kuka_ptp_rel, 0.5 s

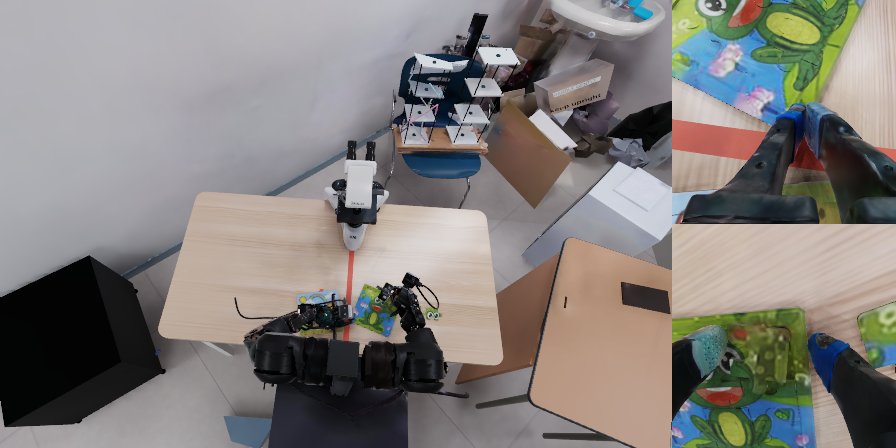R joints 10 20 -22 71 45 -36 -49, 277 -170 17, 25 1 -97, -44 -89 -13, 57. L joints -16 -23 62 60 -1 -31 -11, 194 -23 15, 9 -79 -61, -99 -12 0, 0. Camera -101 25 1319, 46 3 -89, 7 -100 1

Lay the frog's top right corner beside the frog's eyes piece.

R: PTP_REL {A1 -1.77, A2 -1.89, A3 4.97, A4 3.11, A5 -5.98, A6 1.07, A7 -5.30}
R: GRIP(60.8)
L: PTP_REL {A1 -0.11, A2 0.07, A3 0.01, A4 -0.19, A5 0.01, A6 -0.07, A7 -0.09}
